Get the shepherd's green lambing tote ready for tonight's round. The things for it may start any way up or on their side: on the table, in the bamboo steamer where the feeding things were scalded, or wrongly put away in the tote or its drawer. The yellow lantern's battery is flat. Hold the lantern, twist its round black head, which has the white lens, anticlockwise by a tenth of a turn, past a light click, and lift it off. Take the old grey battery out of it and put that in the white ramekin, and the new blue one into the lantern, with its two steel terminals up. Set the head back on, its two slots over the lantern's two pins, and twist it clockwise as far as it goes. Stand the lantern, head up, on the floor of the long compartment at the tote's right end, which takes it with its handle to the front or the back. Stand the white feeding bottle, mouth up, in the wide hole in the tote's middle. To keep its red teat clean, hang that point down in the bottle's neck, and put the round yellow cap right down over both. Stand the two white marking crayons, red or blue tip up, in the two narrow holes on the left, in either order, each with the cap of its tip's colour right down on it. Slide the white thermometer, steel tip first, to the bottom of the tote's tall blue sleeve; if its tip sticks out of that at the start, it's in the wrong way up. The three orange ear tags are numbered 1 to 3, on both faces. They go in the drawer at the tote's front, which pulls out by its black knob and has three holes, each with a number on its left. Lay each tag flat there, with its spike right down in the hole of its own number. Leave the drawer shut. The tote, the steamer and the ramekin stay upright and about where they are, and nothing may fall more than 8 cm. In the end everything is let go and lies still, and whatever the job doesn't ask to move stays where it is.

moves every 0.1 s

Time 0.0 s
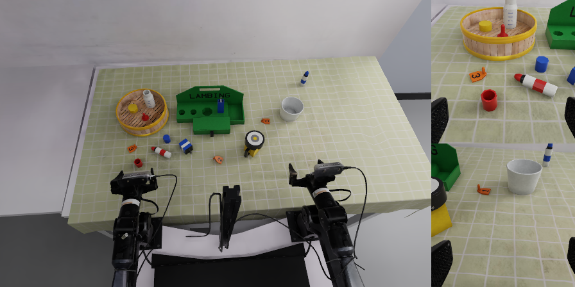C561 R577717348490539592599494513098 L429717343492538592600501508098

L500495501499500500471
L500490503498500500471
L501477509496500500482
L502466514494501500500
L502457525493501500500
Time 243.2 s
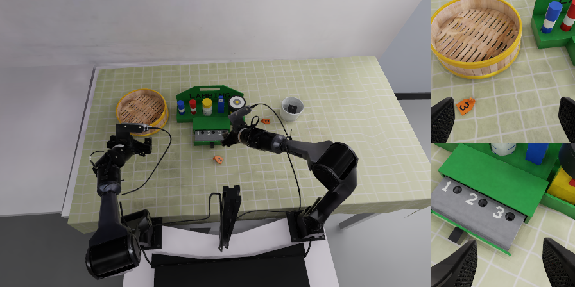C561 R513725384464576554582497558055 L429703369507567574599502489088

R493529470513455506500
R488535460509455508500
R487529455505461511500
R488523452502466512500
R491513461500476511500
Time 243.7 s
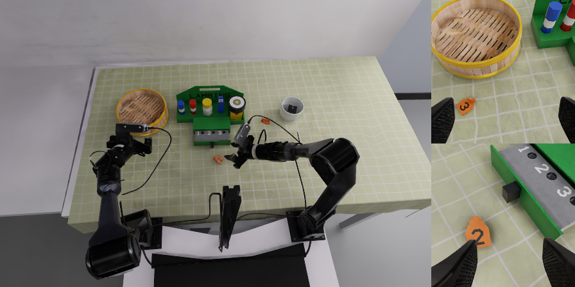C561 R511737370432565533541497591055 L429703369507567574599502489088

R493506470499484509500
R495503484499491506500
R497502492499496503500
R498502496
R498502497
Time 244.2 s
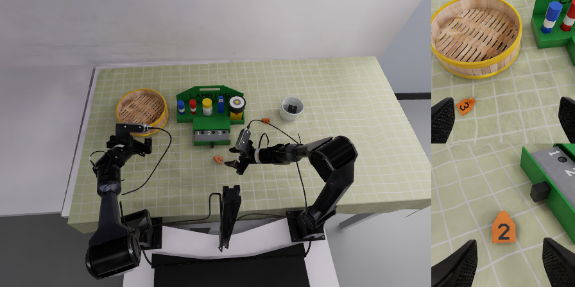C561 R510738365425561526531499595055 L429703369507567574599502489088

R499502497
R499502497
R499502497
R499502498
hold
hold
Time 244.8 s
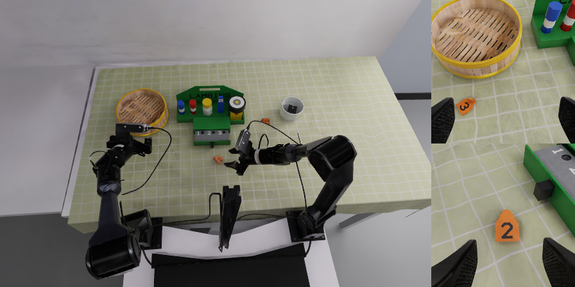C561 R510738364425561525531500595055 L429703369507567574599502489088

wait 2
R494503501
R489506502
R484509505
R481508509
R480509511502501502500
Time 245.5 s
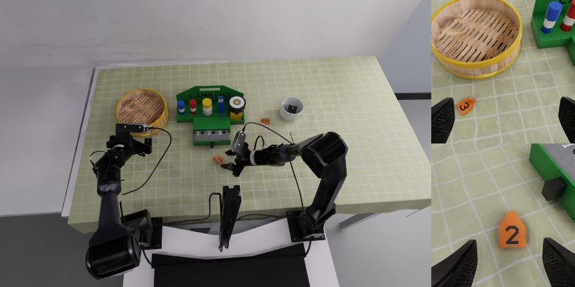C561 R506742364425562523530501595055 L429703369507567574599502489088

R480509511
R483507510
R485505509
R490501507
R493498505
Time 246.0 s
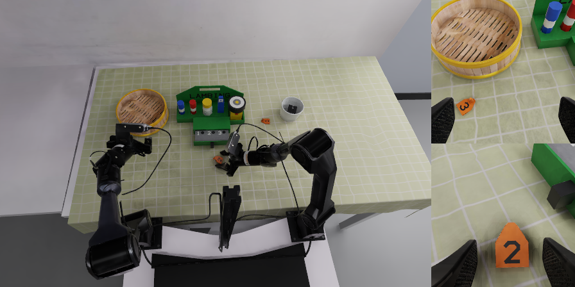C561 R501747366425561524530500595055 L429703369507567574599502489088

R495496504
R496496503
R496496503
R497496504
R497497503
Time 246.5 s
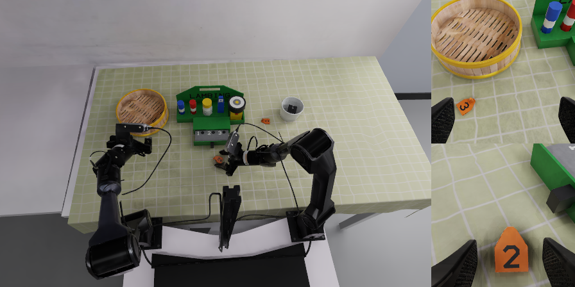C561 R500746367424561525531500595055 L429703369507567574599502489088

R498498502
hold
hold
hold
hold
R500500500500499500460 L499503503497502501460
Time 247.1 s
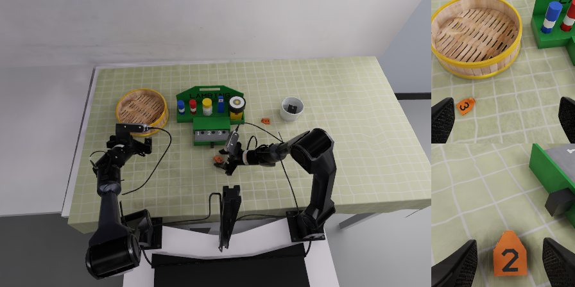C561 R500746367424560525531500595048 L429703369507567574599502489081

R500500500500500500460 L497505506495503503460
R500500500500500500460 L492513513488508506460
R501500500499500500474 L488521519482511508479
R501492499499500500474 L482532523475516510492
R501483499499500500474 L477540524472517511500
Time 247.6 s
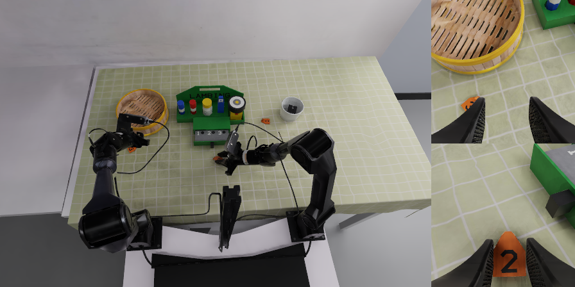C561 R500745367424560524530500595027 L425711376511581557597505475036

R501467512501505497490 L472547520470518511500
R502455526502510495490 L469551517470518511500
R507456551503524492490 L470548510474516509500
R511462568502535489490 L473543506477514507500
R517467570498543489490 L480531501483510504500
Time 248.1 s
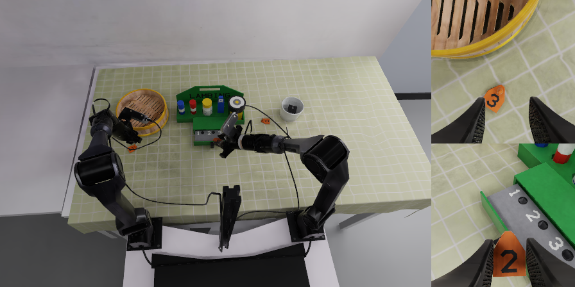C561 R500729383438564544552492585027 L415730383509597524588503453036

R521467564494548491490 L485521499487507503500
R519474549488548494490 L491512497492504502500
R514482536484547495490 L494505497495502501500
R505495518478543496490 L496502497
R498504505475540497490 L497501497
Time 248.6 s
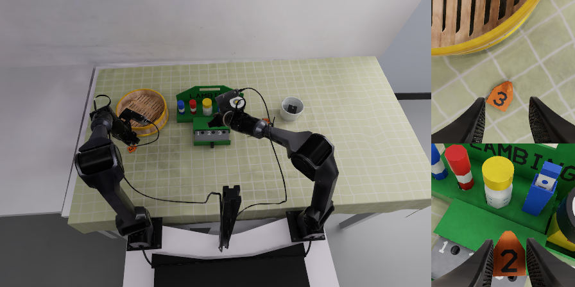C561 R501719402477577560592496540027 L413733383509598516586501449036

R490513488472535497490 L497501496
R485518476470532497490 L497502496
R487527472475523498490 L498501497
R491533474481516498490 L499501498
R498534484489509498490 L499500500
